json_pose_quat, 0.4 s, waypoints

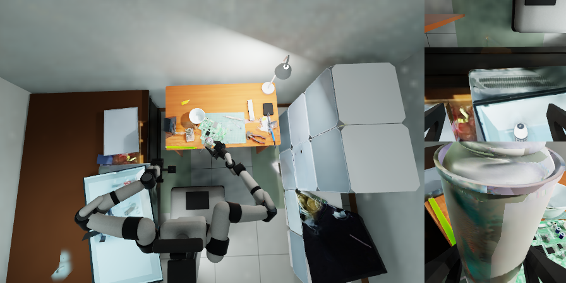R 460 -119 112, 60 76 -24, 78 -62 -2, 51. L 302 177 147, 0 0 -100, -100 1 0, 89. Camera 212 -131 1465, 19 -1 -98, -4 -100 0
{"right": {"position": [0.460, -0.119, 0.112], "rotation": [0.273, -0.712, -0.338, -0.552], "gripper": 0.051}, "left": {"position": [0.302, 0.177, 0.147], "rotation": [0.002, 0.703, -0.711, 0.000], "gripper": 0.089}}

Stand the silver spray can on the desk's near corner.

{"right": {"position": [0.461, -0.122, 0.113], "rotation": [0.269, -0.709, -0.346, -0.552], "gripper": 0.010}, "left": {"gripper": 0.088}}
